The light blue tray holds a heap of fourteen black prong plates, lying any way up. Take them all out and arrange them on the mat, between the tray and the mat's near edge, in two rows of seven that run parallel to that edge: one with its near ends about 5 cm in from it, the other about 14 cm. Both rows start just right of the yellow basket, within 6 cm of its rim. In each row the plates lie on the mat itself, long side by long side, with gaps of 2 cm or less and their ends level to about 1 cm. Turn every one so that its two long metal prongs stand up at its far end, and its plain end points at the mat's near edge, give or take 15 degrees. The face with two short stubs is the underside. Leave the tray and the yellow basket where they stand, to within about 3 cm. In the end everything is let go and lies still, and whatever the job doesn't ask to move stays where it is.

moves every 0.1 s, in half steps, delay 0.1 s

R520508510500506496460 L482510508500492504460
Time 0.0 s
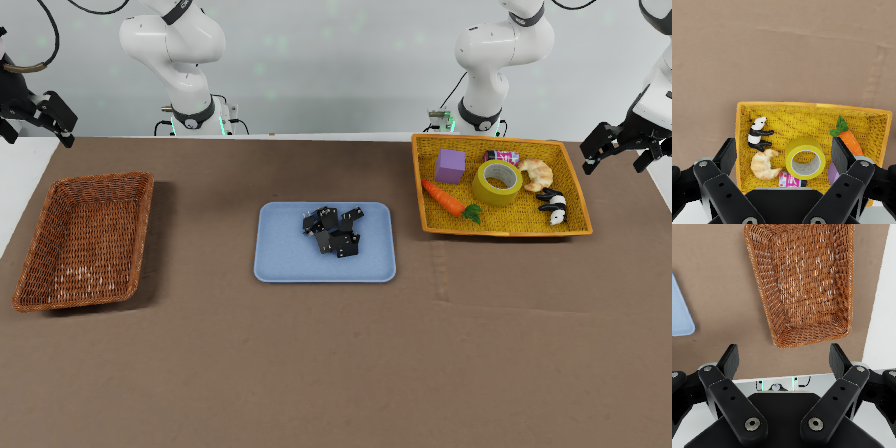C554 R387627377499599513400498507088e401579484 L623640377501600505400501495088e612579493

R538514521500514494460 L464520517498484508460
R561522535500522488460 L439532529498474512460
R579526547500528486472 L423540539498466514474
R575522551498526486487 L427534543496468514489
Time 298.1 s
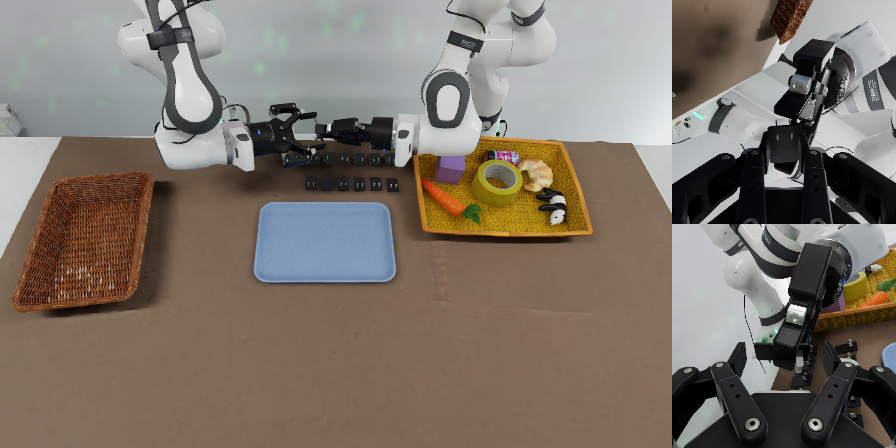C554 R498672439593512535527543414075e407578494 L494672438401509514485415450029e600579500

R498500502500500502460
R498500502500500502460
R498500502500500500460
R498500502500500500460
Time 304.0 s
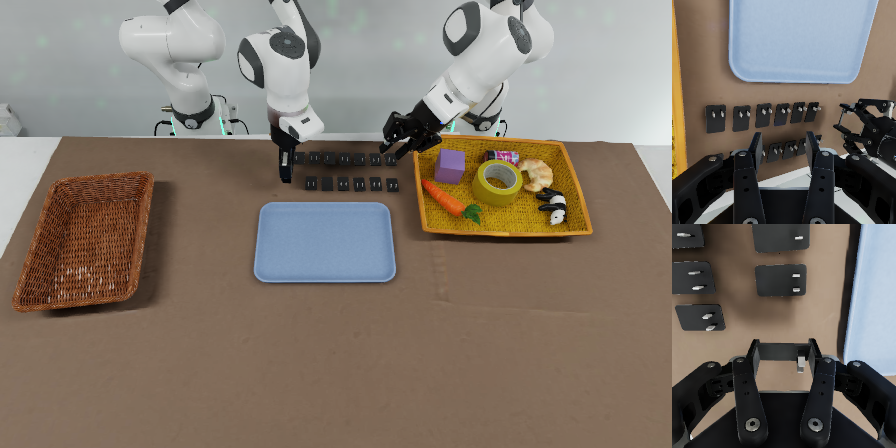C554 R475707434494600497497497400050e418580519 L534677425446584502416447486045e592585535

R530502497 L548512483493506460500
R530502499 L548512483493508460500
R526516498 L544510485495508462500
R518526500 L540508485497506468500
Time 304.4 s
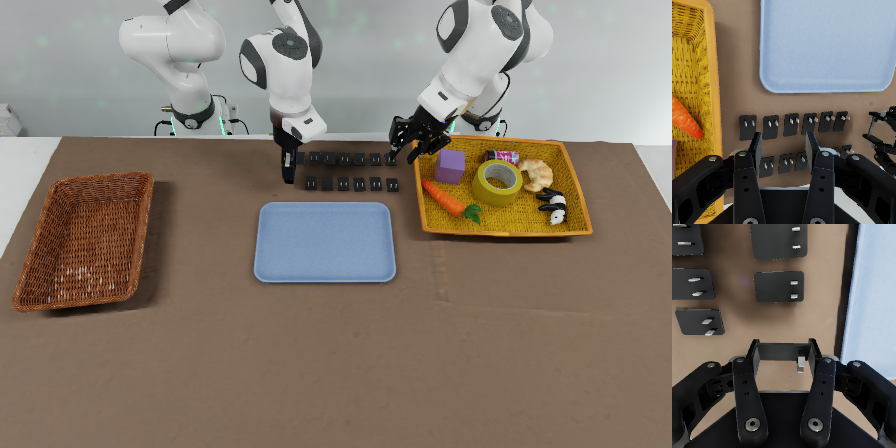C554 R477707434494600498497498400050e418580516 L541678422464593499407464493045e589587536

R510532500 L534508487498504472500
R504526500 L526506492500502480500
R502522500 L520504494500502484500
R500518500 L520504496500502486500
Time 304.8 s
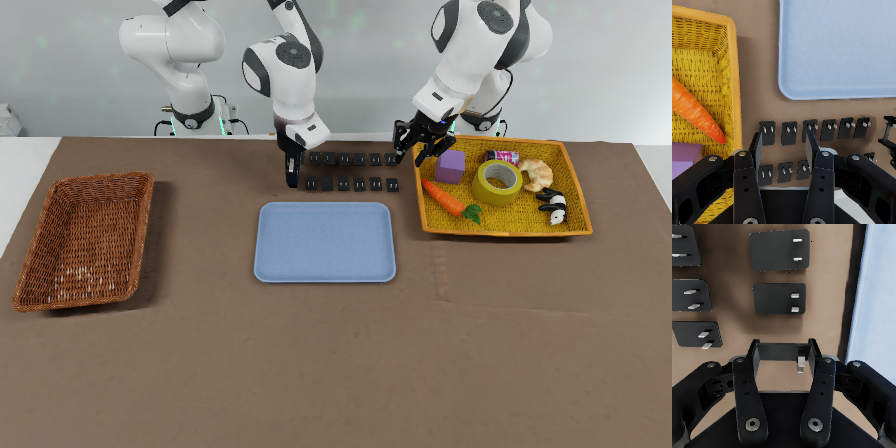C554 R479711434495600499497499400050e419579511 L545679420473596498404473496045e587587535

R500518502 L522504496500502484500
R500520502 L522504496500502484500
R498522502 L522502494500502484500
R496518502 L518502496500500486500
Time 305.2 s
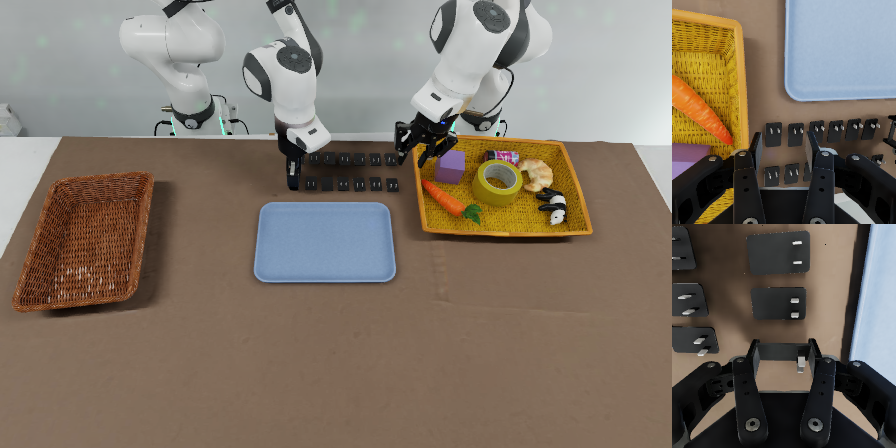C554 R479713434495600499497499400050e419579508 L546680419477597497403477497045e586587535

R494514504 L516502496500500488500
R494510504 L514502498500500490500
R494506502 L512500498500500490500
R494506502 L512500498502500490500
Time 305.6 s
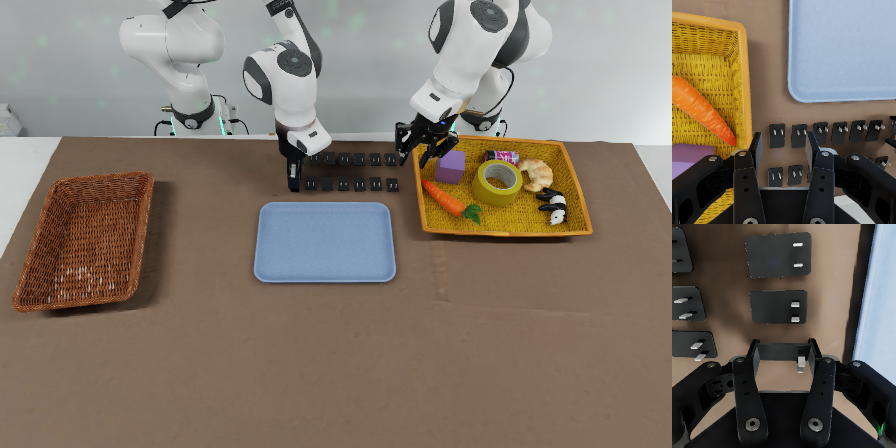C554 R480714434495600500497500400050e420579506 L547680419479598497402479497045e586587535

R492504502 L512502498502500490500
R494504502 L508500500502500494500
R494504502 L504500502
R494504502 L502500504
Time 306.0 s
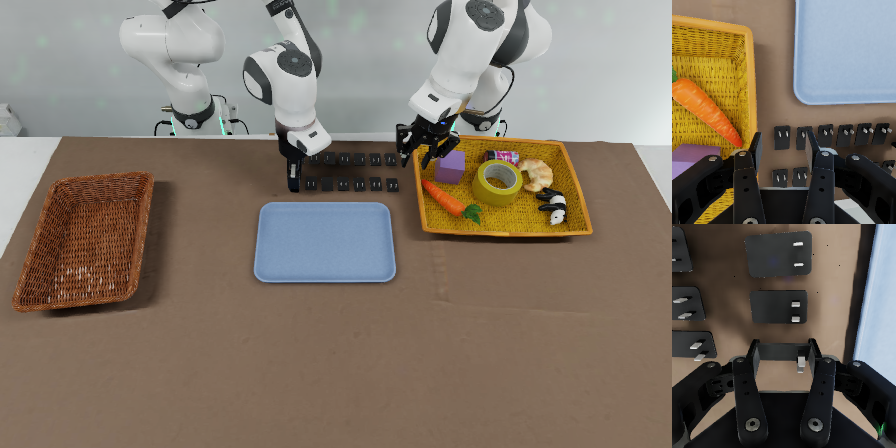C554 R480714434495600500497500400050e420579506 L548680418482598497402482497045e585588535

R496502502 L502500504
hold
hold
hold
